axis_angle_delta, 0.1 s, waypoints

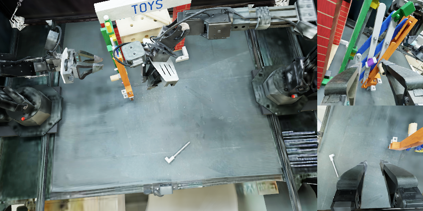R -15 35 217, -28 48 -83, 94 33 -12, 22. L 89 183 179, 8 -99 -8, -88 -11 46, 34. Camera -290 14 818, 32 -2 -95, -8 -100 -1

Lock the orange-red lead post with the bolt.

right position: -4.8 -1.0 -4.4; rotation: -0.83 -0.23 0.51 8.7; gripper: 3.6
left position: -1.6 0.0 -0.9; rotation: 0.45 0.84 -0.30 6.8; gripper: 3.5
